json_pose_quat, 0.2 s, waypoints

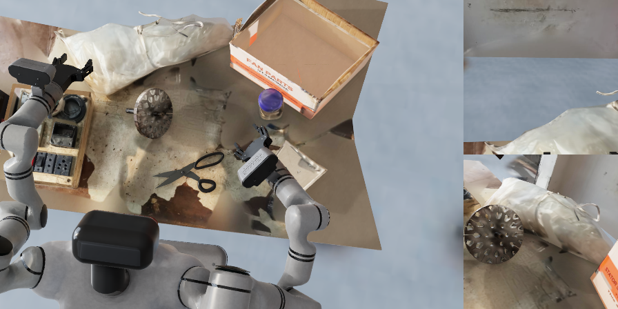R 370 -229 172, 63 48 -61, 73 -62 27, 64. L 513 242 207, 79 -10 -61, -12 -99 0, 64. Camera 79 -243 1462, 19 4 -98, 12 -99 -2
{"right": {"position": [0.370, -0.229, 0.172], "rotation": [0.066, -0.789, -0.428, -0.435], "gripper": 0.064}, "left": {"position": [0.513, 0.242, 0.207], "rotation": [0.028, 0.895, -0.053, 0.443], "gripper": 0.064}}

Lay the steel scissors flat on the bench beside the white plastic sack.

{"right": {"position": [0.360, -0.210, 0.164], "rotation": [0.056, -0.776, -0.494, -0.387], "gripper": 0.059}}
